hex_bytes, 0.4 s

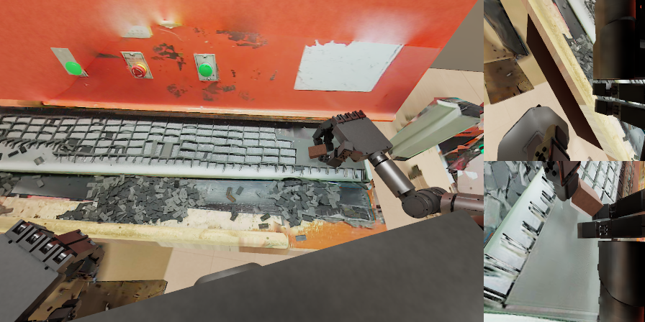R 275 614 475, -30 95 8, -37 -4 -93, 28, tips -107 -49 144, -124 -93 141, -85 -94 138, -52 -80 41, -35 -101 42. L -347 530 72, -10 99 9, -17 -11 98, 72, tips -107 44 149, -136 119 148, -113 139 150, -47 83 41, -29 104 40. Base. Head -14 54. Camera 703, 0 81 58, 100 0 0

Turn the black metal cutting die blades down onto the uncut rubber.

8787777E97E176384FDBA800800800800800800800800800800800800800800800800800800800800800954800800800800800800800800800800800800800800800800800800800800
